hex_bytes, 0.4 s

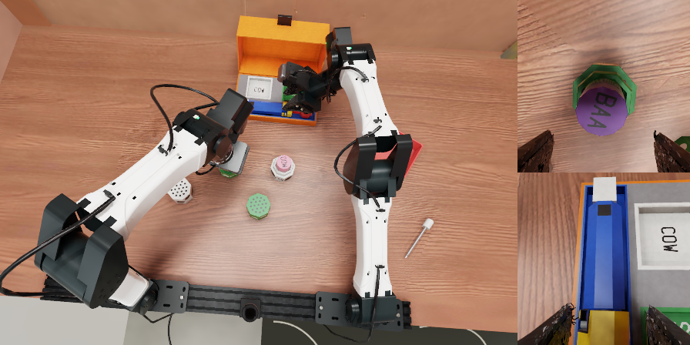R 83 744 452, -68 73 5, 11 3 99, 47. L -73 708 274, 5 97 22, 95 2 -31, 61. Camera 814, 1 95 32, 100 -1 0

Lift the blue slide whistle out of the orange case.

89D80A7E87A28197F9843800800800800800800577
